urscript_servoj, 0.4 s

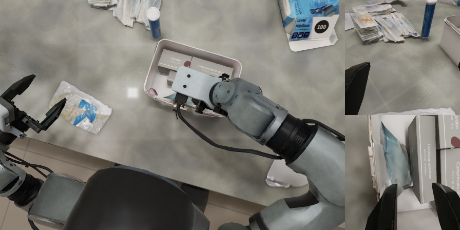R joints -114 -55 87 -16 74 53 26, 264 -23 137, 11 36 -93, 99 -7 9, 30. L joints 11 18 79 -41 -23 51 -82, 158 288 172, 91 -32 -25, -32 -95 3, 82. Camera 157 4 695, 7 2 -100, 31 -95 0
servoj([-1.9971, -0.9547, 1.5100, -0.2853, 1.2977, 0.9290, 0.4605]) # right
rq_move(161) # right
servoj([0.1867, 0.3190, 1.3709, -0.7183, -0.3945, 0.8872, -1.4235]) # left
rq_move(0) # left

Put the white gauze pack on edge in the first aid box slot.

servoj([-1.7438, -1.1823, 1.4716, -0.2329, 1.1263, 0.4351, 0.6204]) # right
rq_move(163) # right
